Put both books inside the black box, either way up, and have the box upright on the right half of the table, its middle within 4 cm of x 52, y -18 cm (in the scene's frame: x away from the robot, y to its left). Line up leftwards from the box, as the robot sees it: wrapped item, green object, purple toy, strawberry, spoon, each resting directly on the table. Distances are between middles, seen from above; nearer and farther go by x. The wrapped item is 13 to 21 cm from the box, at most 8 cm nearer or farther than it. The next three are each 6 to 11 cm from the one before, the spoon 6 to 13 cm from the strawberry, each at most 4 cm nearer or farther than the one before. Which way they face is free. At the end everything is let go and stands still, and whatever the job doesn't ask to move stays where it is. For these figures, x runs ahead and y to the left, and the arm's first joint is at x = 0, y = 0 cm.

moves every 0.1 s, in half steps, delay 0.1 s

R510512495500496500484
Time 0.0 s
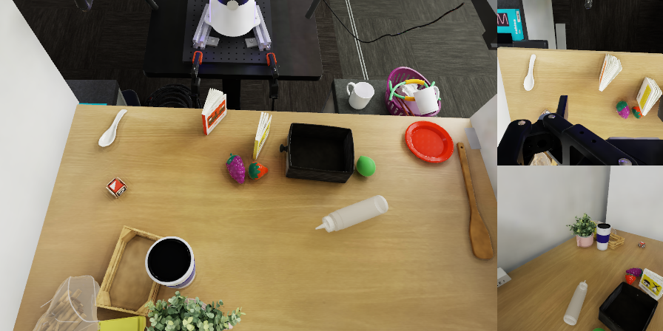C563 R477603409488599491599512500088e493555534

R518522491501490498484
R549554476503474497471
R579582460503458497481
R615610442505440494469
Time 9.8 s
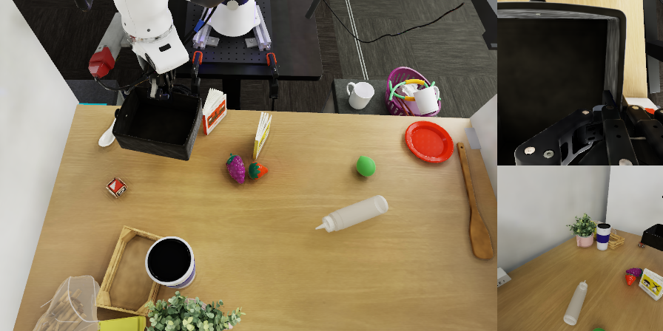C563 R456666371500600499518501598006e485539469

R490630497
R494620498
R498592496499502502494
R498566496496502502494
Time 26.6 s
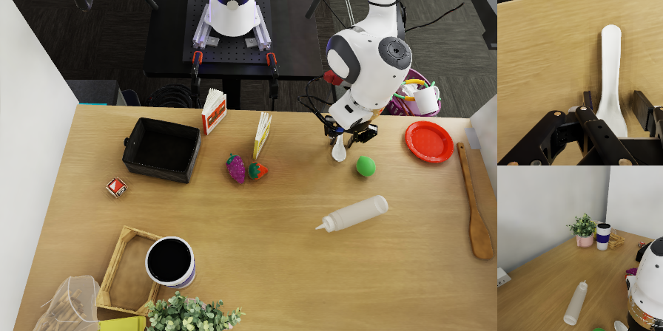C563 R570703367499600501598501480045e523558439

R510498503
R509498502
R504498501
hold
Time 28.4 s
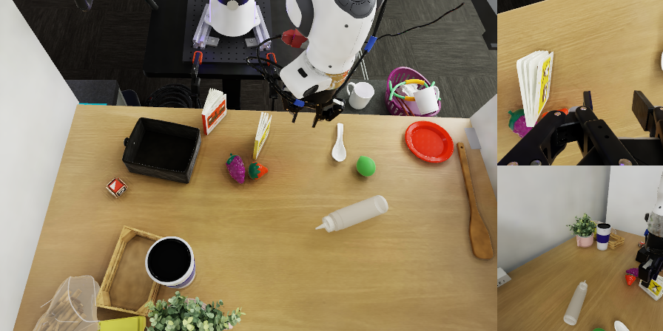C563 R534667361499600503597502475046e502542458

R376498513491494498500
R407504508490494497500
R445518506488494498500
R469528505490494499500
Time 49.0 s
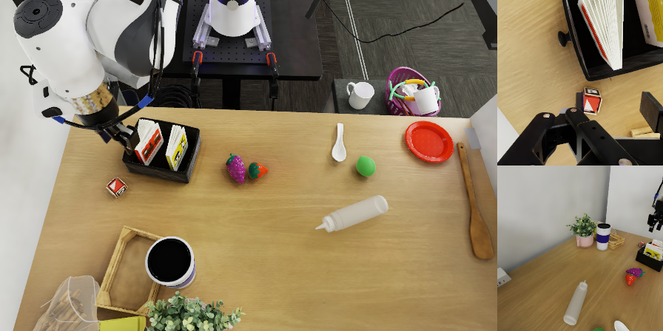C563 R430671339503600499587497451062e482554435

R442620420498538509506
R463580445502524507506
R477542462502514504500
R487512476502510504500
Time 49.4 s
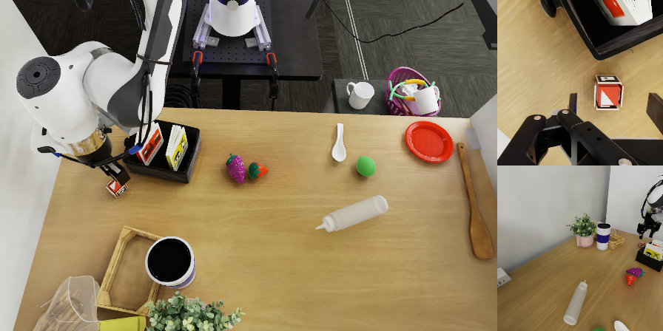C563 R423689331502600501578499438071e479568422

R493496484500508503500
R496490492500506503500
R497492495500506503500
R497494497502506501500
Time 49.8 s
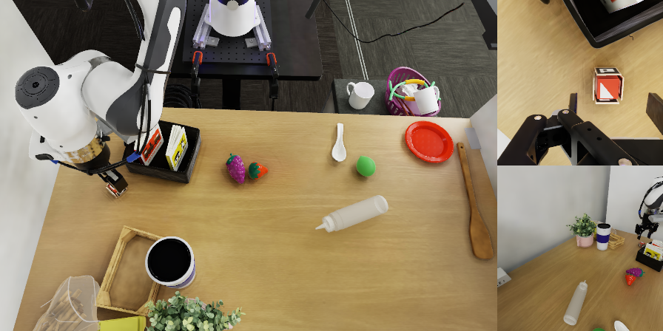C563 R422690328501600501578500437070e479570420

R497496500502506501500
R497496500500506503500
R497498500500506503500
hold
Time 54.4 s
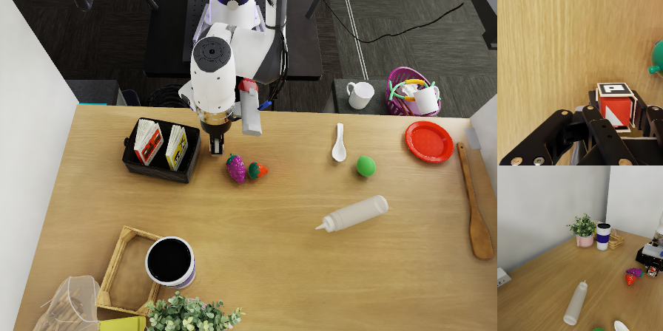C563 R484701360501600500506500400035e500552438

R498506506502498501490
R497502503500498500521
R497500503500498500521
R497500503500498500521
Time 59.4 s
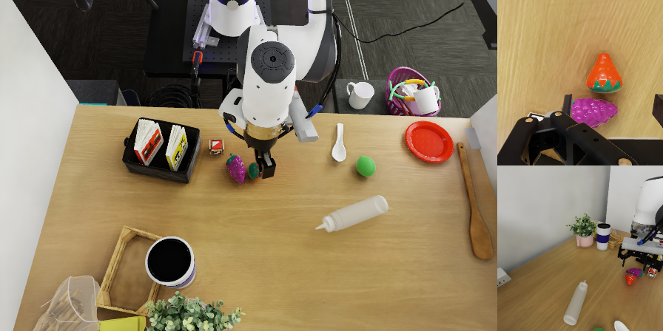C563 R510685342501600501530500405080e505552439

hold
R501510498497500500500
R501520498
R500550497494502500500
R498576496493502499500
R495588496492502501500
R493592499494500500500
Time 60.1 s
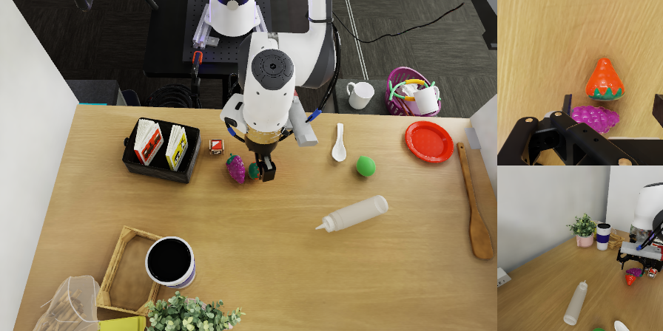C563 R510691342501600500529500404080e507554436

R492566501499500502460
R492540501502500501460
R492514494500500500460
R495500490498500499460
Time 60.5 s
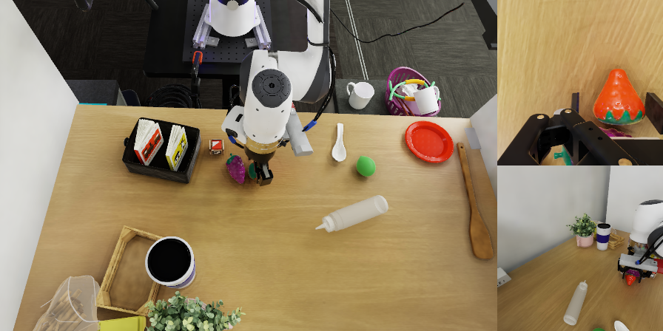C563 R510702344500600502529502404062e509559431

R495496493497500497460
R495498496498500499460
R496484502501498498460
R498468506503498500460
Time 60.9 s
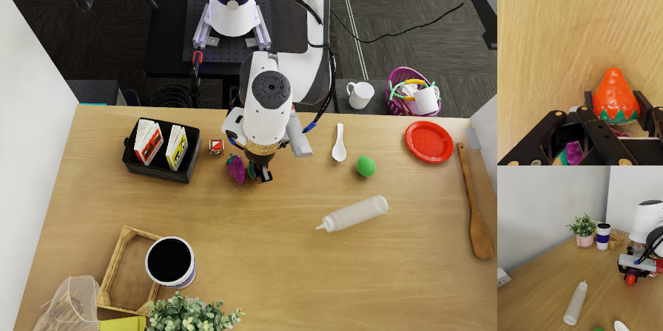C563 R510702343500600502529501404044e509559431

R519440518504482498460
R537412531503466500490
R570410554503438500490
R597416572500418500490
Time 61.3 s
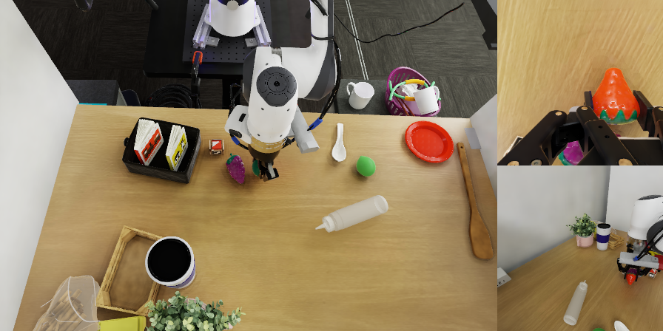C563 R514696343501600504538503408044e509557434

R617446591498402499490
R623470602497392500490
R611492597497394500490
R599502584494400500490
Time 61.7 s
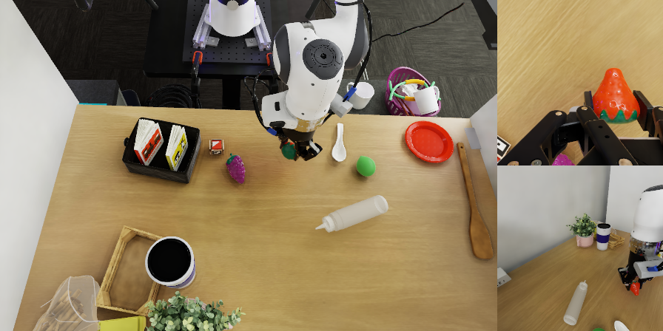C563 R534689353501600505577502436044e510552441

R570526560490422499490
R546548542489440501490
R519556524489462501490
R504558511489476501490
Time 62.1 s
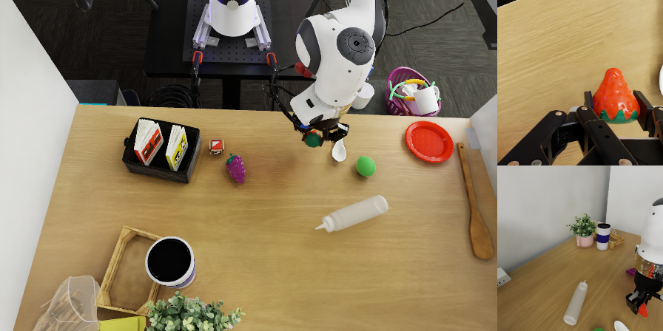C563 R548693362501600504595501470044e512551443

R496546499487486500490
R494536495488492498490
R495522496490494499490
R494514498492496501490
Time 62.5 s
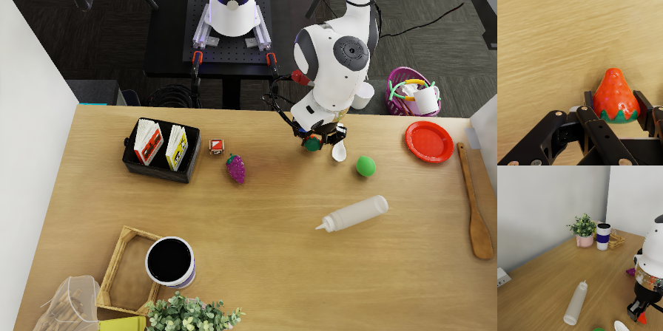C563 R549700363501600502597500476044e514554440

R493508502496496502490
R493504505499496502490
R495500503499496502522
R493500502499496502522
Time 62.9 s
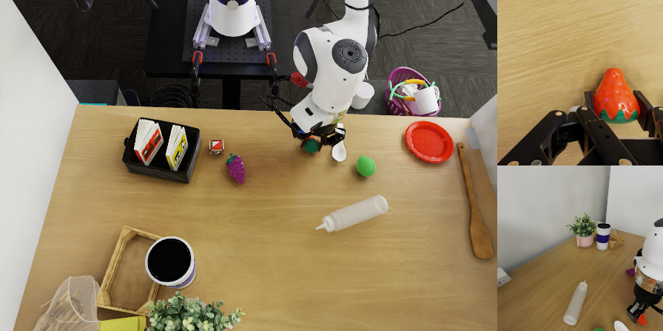C563 R549702363501600502597500476044e515555439

R493498502499496502522
R493498502499498502514
R493498502499498502505
R493498502
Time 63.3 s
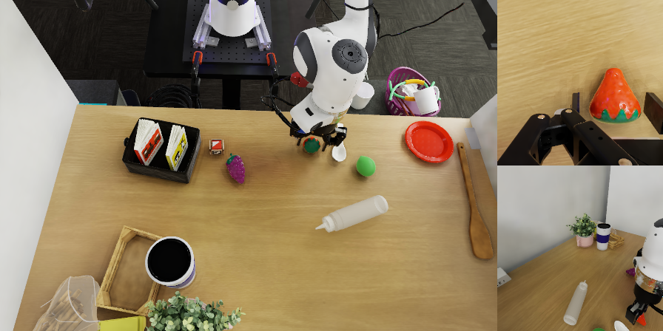C563 R549702363501600502597500477066e515555439

R493498502
R493498502
R493498502
R493498502
R493498502
R496498502
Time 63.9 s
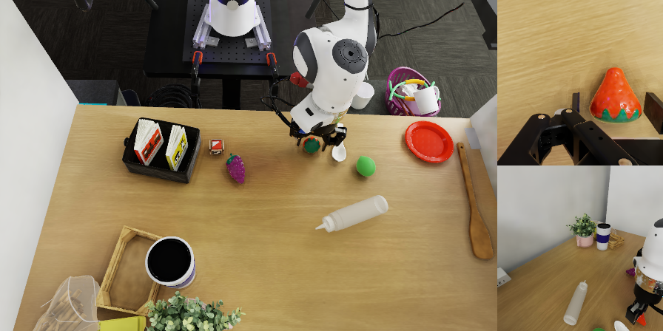C563 R548702363500600502597500478066e515555439

R497498503
R497498503
R499498504
R499498504
R499498504
R500498503
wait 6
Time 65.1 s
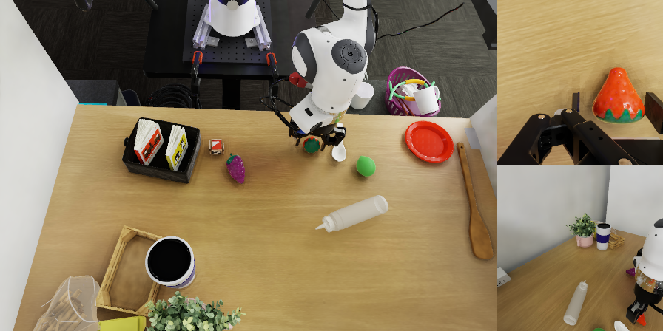C563 R548702363500600502598500478066e514555439

hold
hold
hold
hold
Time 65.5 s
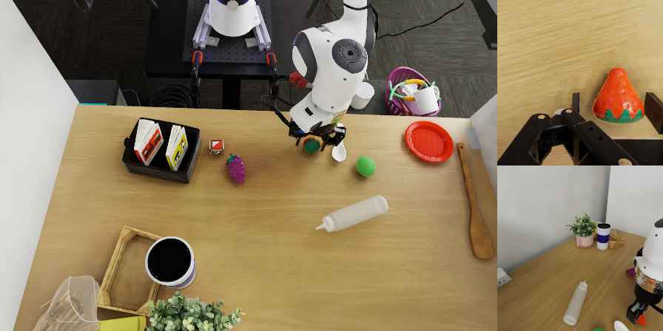C563 R548702363500600502597500477066e514554439

hold
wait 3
R499486502502500501500
R498470506503500503500
R502434504505498504500
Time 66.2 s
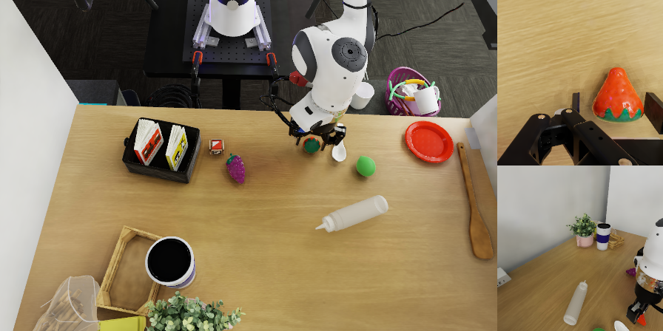C563 R548701363500600501597500477066e514554440

R505404507507496504500
R534380494506490502500
R558368481506484502500
R596388461504474501505
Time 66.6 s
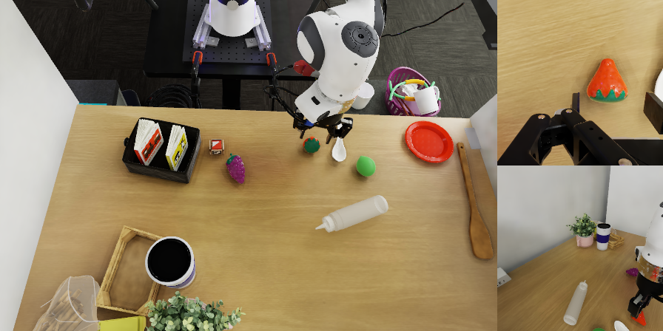C563 R550689362499600501598501480066e512550445

R623412447504466501505
R640454438503460500508
R646490430500458500505
R632528431500462500509
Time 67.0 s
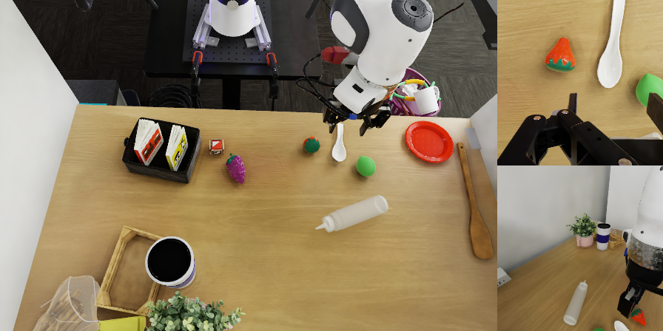C563 R566673356501600499600499494074e513549447

R617556434500466500505
R584576448502474501500
R559584458503480503500
R537570471505488504500
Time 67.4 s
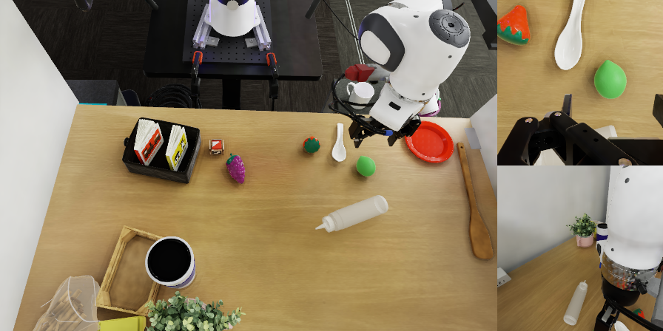C563 R582679349502600498600499508081e520557439

R524552481507490504500
R519530484507492504500
R518518489505492504500
R514510493505494504500
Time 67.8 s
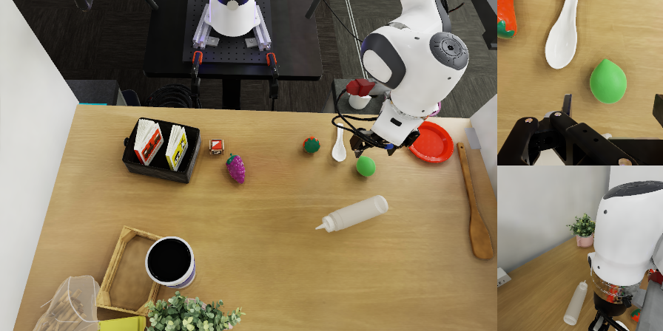C563 R583684348501600499600499510081e522561435

R511510496505494504500
R510510498505494504500
R510512498505494504500
R511512499505494504500
R511512499505494504500
R511512499505494504500
R508512499505494504500
R508512499505494504500
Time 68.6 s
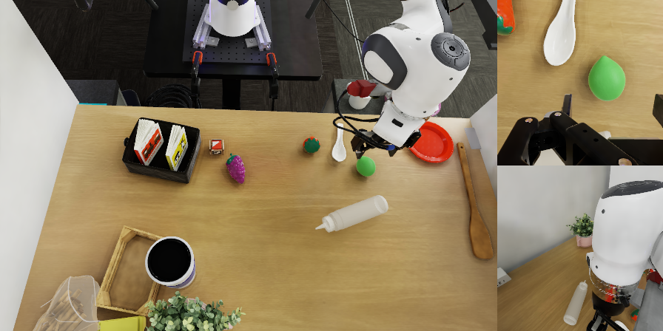C563 R584684347501600499599499510081e522561435

R510512498505496504500
R507510498505496504500
R505510497505496504500
R505508497503496503500
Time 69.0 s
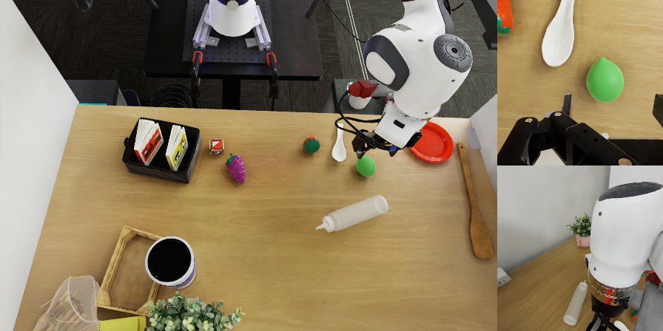C563 R584684347501600499599500511081e523562435

R504508498
R504508498
R504508498
R504508498
R504508498
R504508498
R503508497
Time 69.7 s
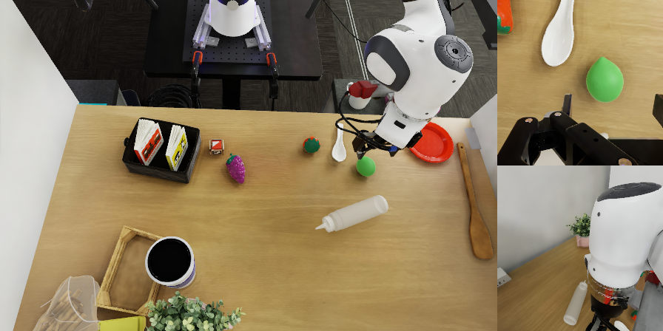C563 R584684347500600500599500511081e523562434

R503506497
R503504497
hold
hold
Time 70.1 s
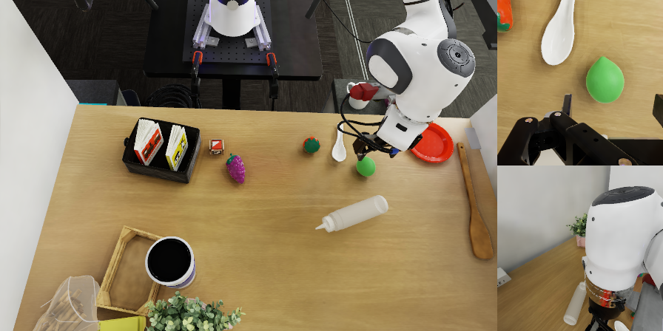C563 R585685347499600500599501513081e524563434

hold
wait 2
R500508503
R502518501500500497500
R500548500498490496500
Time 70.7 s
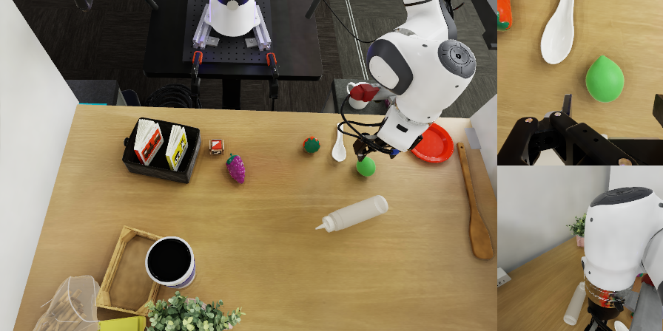C563 R585686346499600500599501513081e524564433

R501574498495480496500
R503588497494478495500
R500592497494482495500
R498566499497488497460
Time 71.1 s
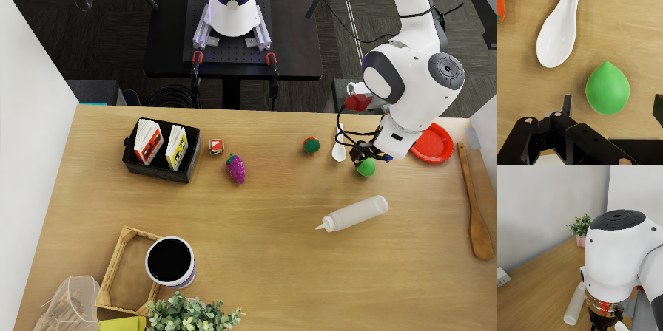C563 R585695347499600501598501521081e526567431

R496540499500494500460
R497514497500496500460
R499500492498498499460
R499498492498498499460
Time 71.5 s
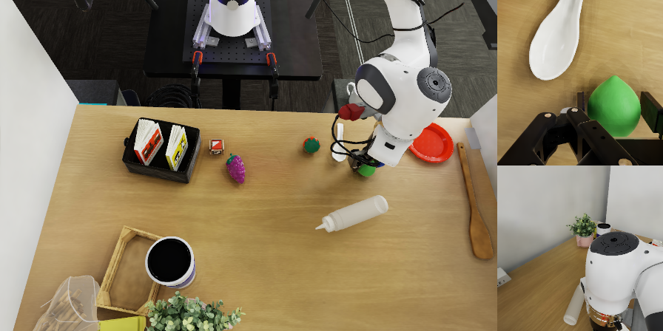C563 R585702348499600502597501524053e527571429

R498500493498498499460
R496486499500500500460
R494470500503500503460
R482436503
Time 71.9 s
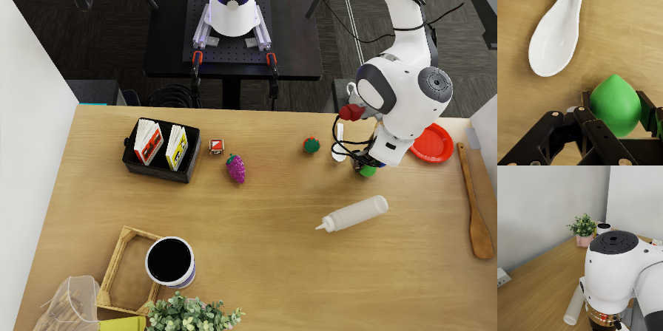C563 R585701347499600502597501524048e527570429

R471404507
R435390515502502501490
R403388525
R360418538501504498490
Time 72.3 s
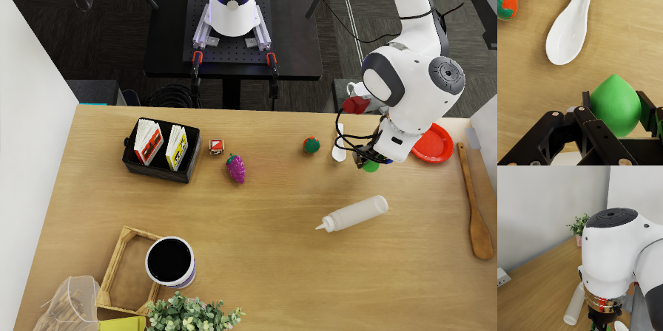C563 R582691346497600503597502524048e524566431

R332448549500506497490
R315474558498506496490
R312490558495506496490
R315494560494506495490
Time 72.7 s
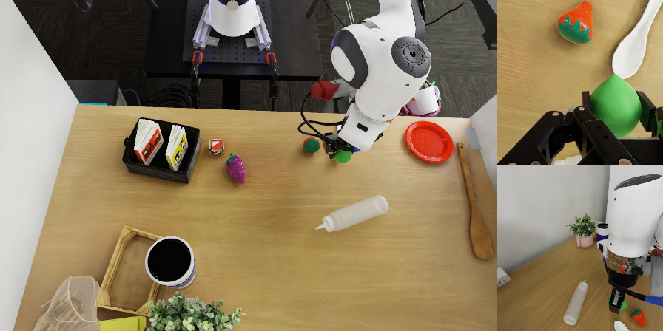C563 R555683349497600504598502521048e513555438

R320496560492506494490
R325494558492506494490
R327494558492506494490
R343514555491506495490
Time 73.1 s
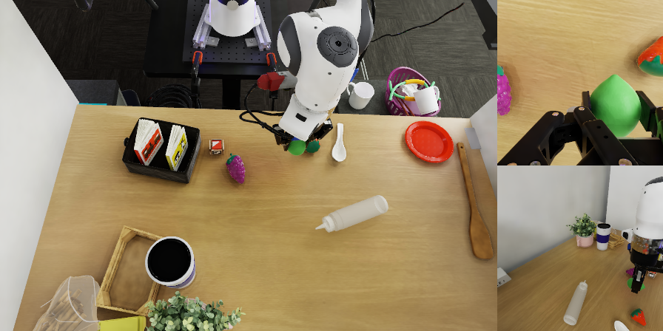C563 R531684353498600504598502518048e505549444

R359536551493506496490
R394560544493504496490
R426576534493502496490
R461570522493502496490
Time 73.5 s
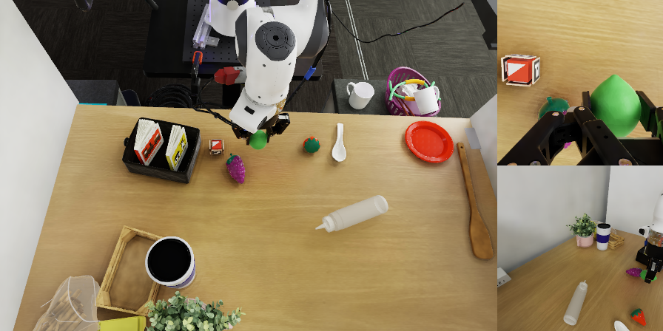C563 R509690359498600504599501515048e499547446

R482562511491500498490
R496546502490500497490
R501532498488500498490
R500522500490500497490
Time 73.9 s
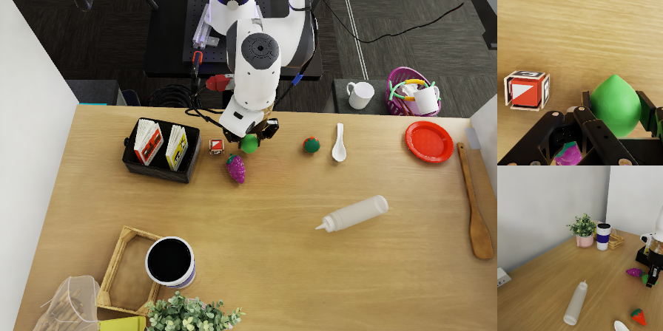C563 R505699360499600502599501515048e499550441

R502516501491500498490
R502510507497500497490
R501506508501500498490
R502502507500500497520
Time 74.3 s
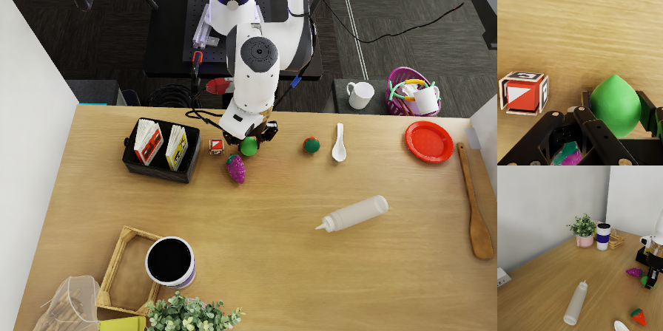C563 R505701360499600501599501515048e499551440

R502500507500500497520
R502500507500500497520
R502500507500500497512
R502500507
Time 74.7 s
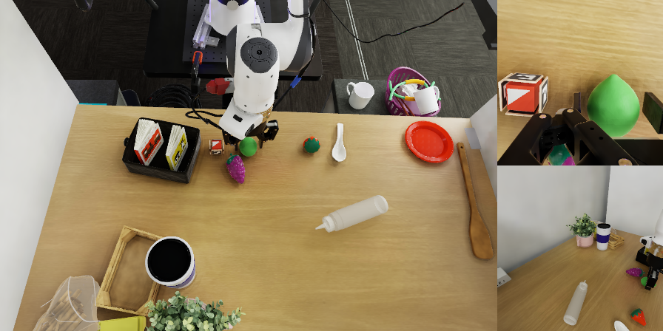C563 R505701360499600501599501515066e499551439

R502500507
R502500507
R502500507
R502500507
R500500506
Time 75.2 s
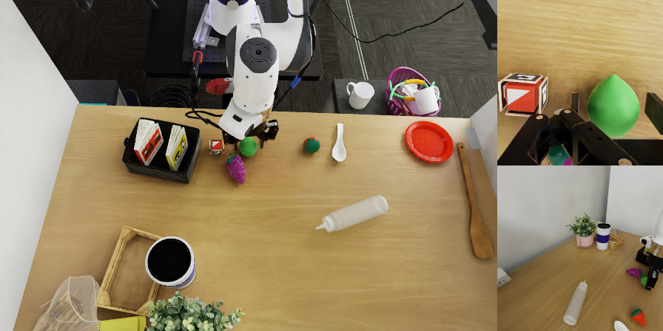C563 R505701360499600501599501515068e499551439

R500500506
R502498504
R502498504
hold
